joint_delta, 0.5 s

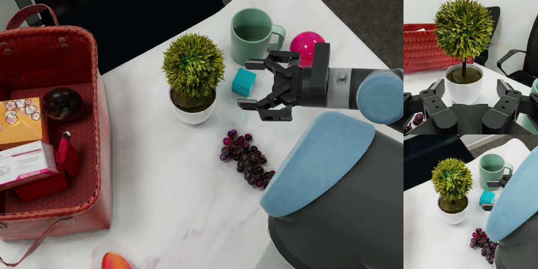R joints -248 -62 106 -83 -24 -144, 504 -298 125, 73 64 -26, 66 -75 0, 77. Camera 174 64 1003, 31 -24 -92, -61 -79 0

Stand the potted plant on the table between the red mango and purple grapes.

R534506520477532507466
